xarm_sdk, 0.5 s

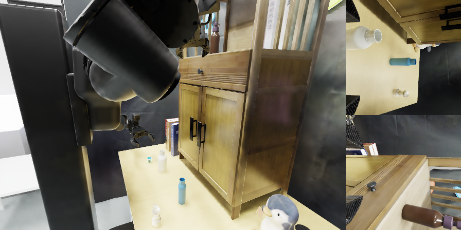R 324 -126 701, 47 80 -38, 88 -48 6, 72. L 205 234 169, 24 -92 -32, -97 -24 -2, 104. Camera -26 -759 644, 37 89 -27, 92 -39 0
right.set_servo_cartesian([324.2, -126.5, 700.5, 170.3, -67.6, 70.3])
right.set_gripper_position(585)
left.set_servo_cartesian([205.0, 234.0, 169.0, -176.6, -71.2, -79.2])
left.set_gripper_position(839)

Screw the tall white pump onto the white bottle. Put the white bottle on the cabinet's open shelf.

right.set_servo_cartesian([312.6, -157.1, 626.8, 173.5, -58.3, 78.6])
right.set_gripper_position(591)
left.set_servo_cartesian([218.7, 257.8, 118.1, -178.2, -73.3, -67.3])
left.set_gripper_position(831)
